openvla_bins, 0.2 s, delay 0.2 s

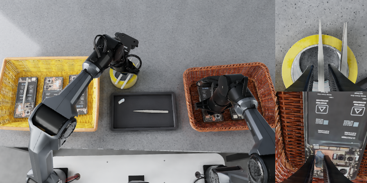R 265 75 861, -5 43 90, 99 -6 8, 11. L -52 -86 883, 10 16 98, 87 46 -17, 20. Camera 861, 1 -35 -94

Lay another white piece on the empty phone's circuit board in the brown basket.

128 128 128 128 128 128 16 128 128 128 128 128 128 54
